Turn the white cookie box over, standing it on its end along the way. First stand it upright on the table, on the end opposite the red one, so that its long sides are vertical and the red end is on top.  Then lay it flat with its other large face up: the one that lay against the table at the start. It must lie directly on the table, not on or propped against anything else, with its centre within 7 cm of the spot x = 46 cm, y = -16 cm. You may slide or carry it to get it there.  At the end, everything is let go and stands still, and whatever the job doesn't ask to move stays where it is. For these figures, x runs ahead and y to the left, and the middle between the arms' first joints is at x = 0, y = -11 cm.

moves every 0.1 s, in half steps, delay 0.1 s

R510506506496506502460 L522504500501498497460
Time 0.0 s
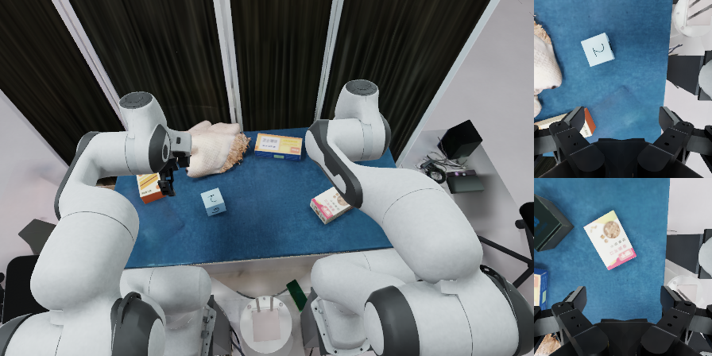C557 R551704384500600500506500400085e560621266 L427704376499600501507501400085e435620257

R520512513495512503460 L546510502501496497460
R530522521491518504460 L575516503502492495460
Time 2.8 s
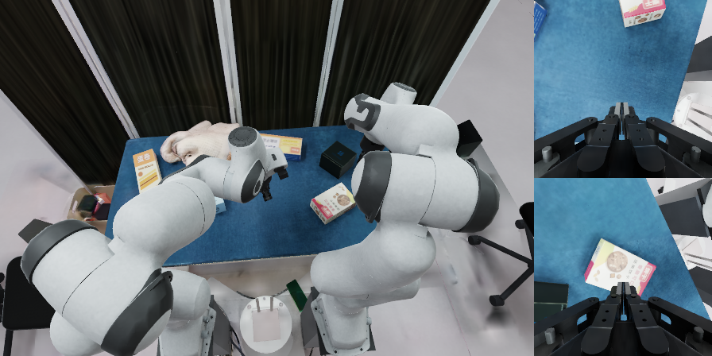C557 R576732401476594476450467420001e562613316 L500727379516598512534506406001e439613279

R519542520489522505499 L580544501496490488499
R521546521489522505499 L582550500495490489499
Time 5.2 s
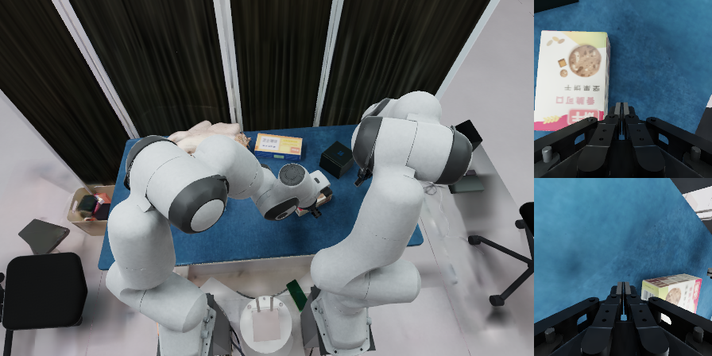C557 R585758407456586473428448453001e569625345 L539758380529594517551500414001e456622325

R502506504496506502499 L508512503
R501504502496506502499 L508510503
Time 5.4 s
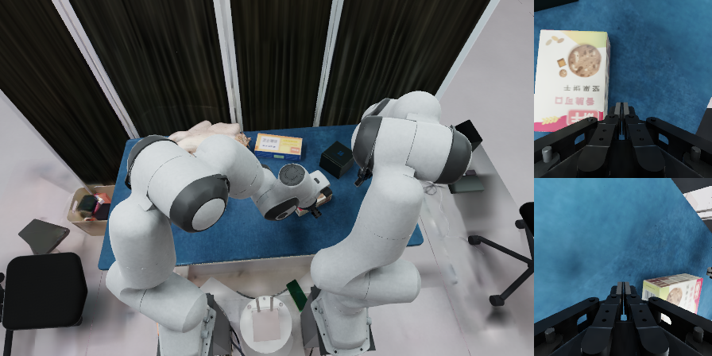C557 R585758407456586473428448454001e569625345 L539758381529594517552500414001e456622326

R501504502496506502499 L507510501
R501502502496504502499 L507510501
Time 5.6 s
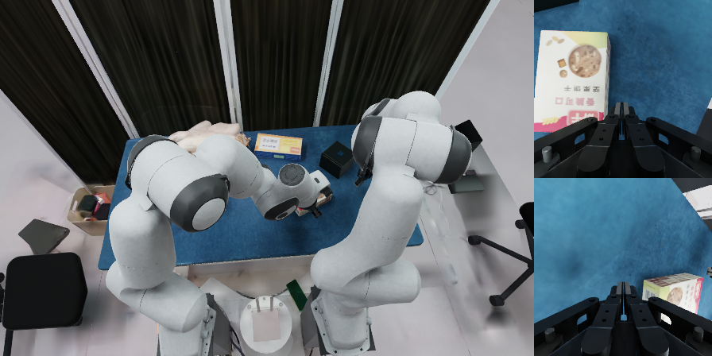C557 R585758408456585473428448455001e569625346 L539758381529594517552500414001e456623326

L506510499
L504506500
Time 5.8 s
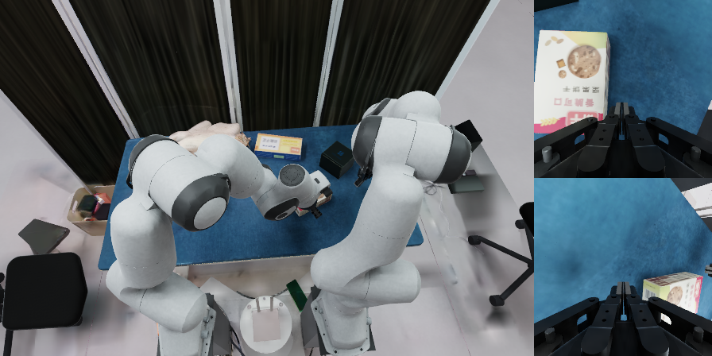C557 R585759408455585472427447456001e569626346 L540759381529594517552500415001e457623327

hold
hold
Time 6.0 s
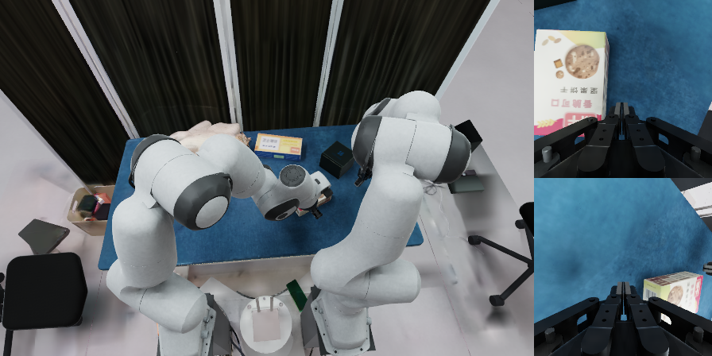C557 R585759408455585472427447456001e569626347 L540760381529594517552499415001e457623327

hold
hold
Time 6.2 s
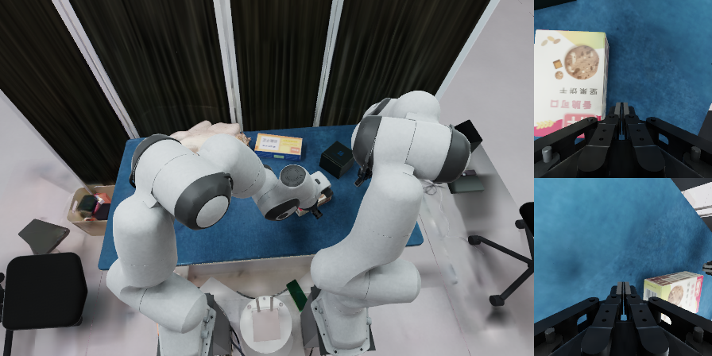C557 R585759408455585472427447457001e569626347 L540759381529594517552499415001e457624328

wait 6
R483494497502502499499 L481492503501502502499
R468490498503502496499 L466488503499502503499
R441488498505502491499 L436486511498504505499
R418486496507502488499 L413486514497506508499
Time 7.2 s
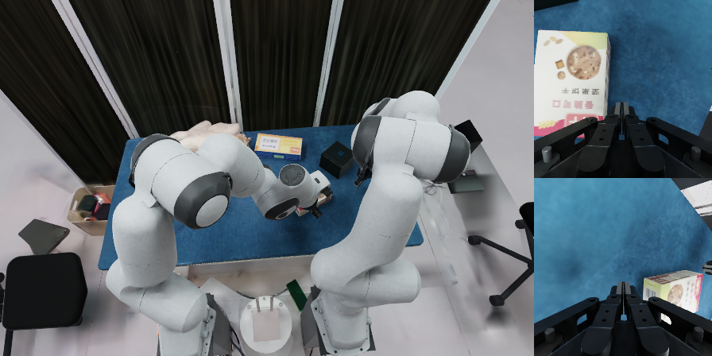C557 R584759408455585472427447457001e568626346 L539759382530594517552499415001e456623328

R420488495510502488499 L413486509496504511499
R423492493510502488499 L416490506496504511499
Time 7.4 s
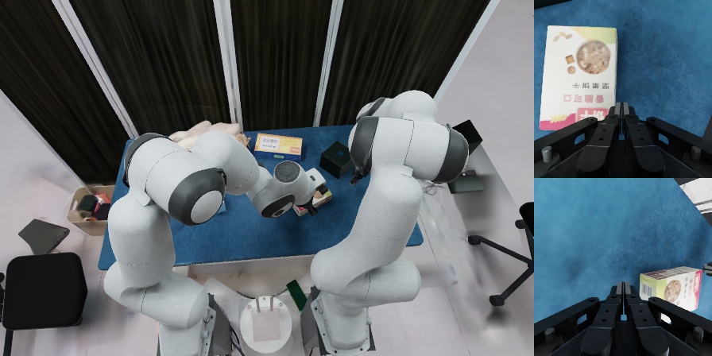C557 R577758409457586473425450457001e566624344 L533759385528595516551499414001e453623328

R436498492510502488499 L428494500495504509499
R447502493508502489499 L438496497495504509499
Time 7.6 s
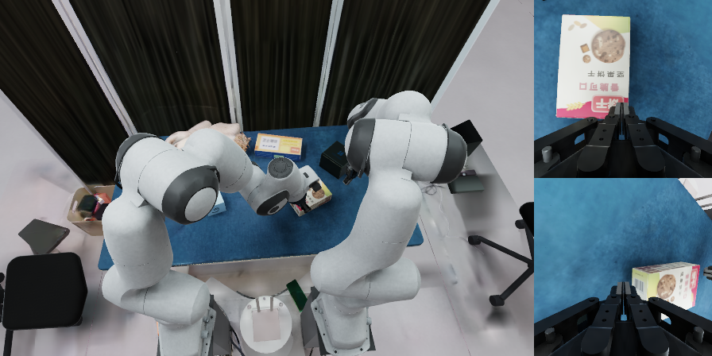C557 R572758410459588475424452456001e564623343 L528759386527595516551500414001e450622328

R454504493509502491499 L445498496497504508499
R460504495507502492499 L451498495496504506499
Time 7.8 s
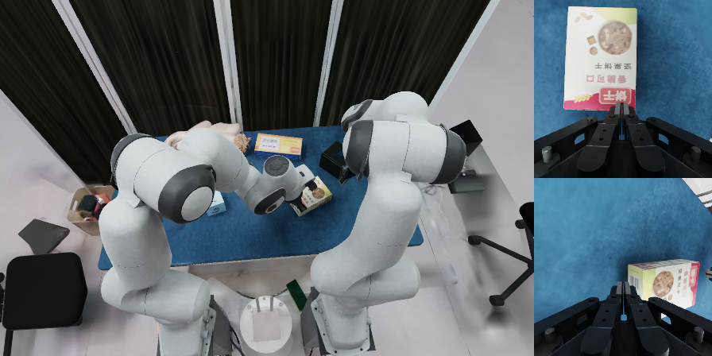C557 R569758410461589476423454456001e563622341 L525759387525596515551500414001e449621328

R467502496508502494499 L457498494496504506499
R471502496506502495499 L462498494496504506499
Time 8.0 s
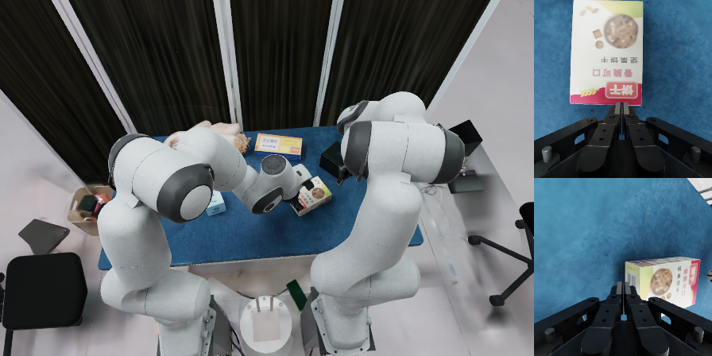C557 R567759410462589476422455456001e562622341 L523760388525596515550500414001e448621328

R473502495506502495499 L463496494496504506499
R476502496506502495499 L468496494498504505499
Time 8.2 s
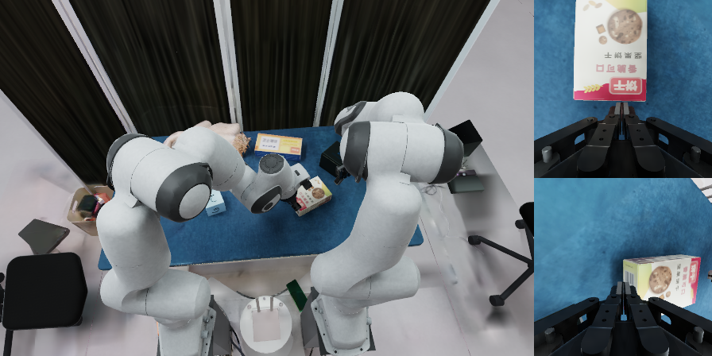C557 R566759410462590477422456456001e562622341 L521760388524596514550500414001e447621328

R473502495506502495499 L467496492497504504499
R478500495506500495499 L469496491
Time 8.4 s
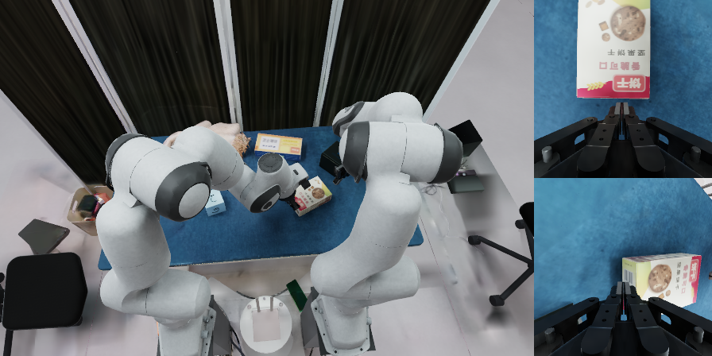C557 R564760411462590477421456456001e562622341 L520760389524596514550500413001e447621329

R481498494506500495499 L473496491
R486498494505500496499 L479494488
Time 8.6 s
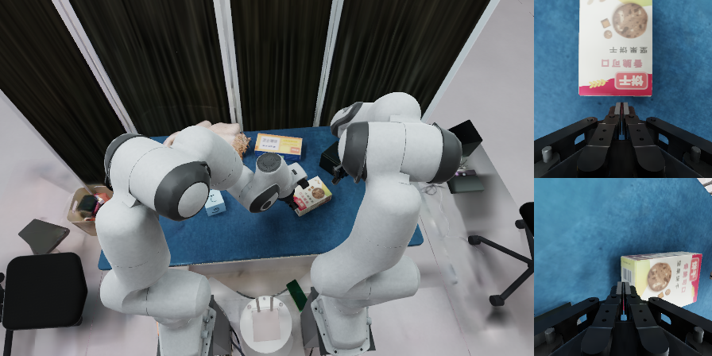C557 R563760411463590478421457456001e561622341 L519760389524596514550500413001e447621329

R489496492505500496499 L483494488
R491496491505500496499 L487494486
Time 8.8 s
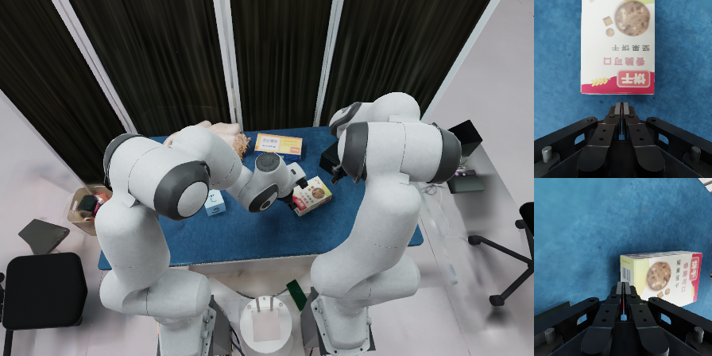C557 R563760411463590478421457456001e561622341 L519760389524596514550500413001e446621329

R491496491505500497499 L485494487
R491496491 L486494489
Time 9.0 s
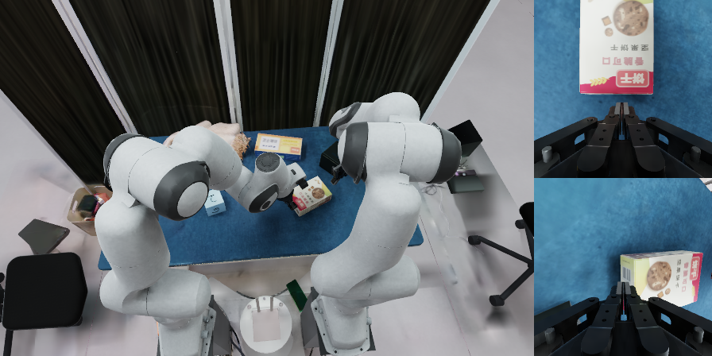C557 R563760411464591478421458456001e561621340 L519760389524596513549500413001e446621328

R494496492 L488494493
R498498496 L492494497
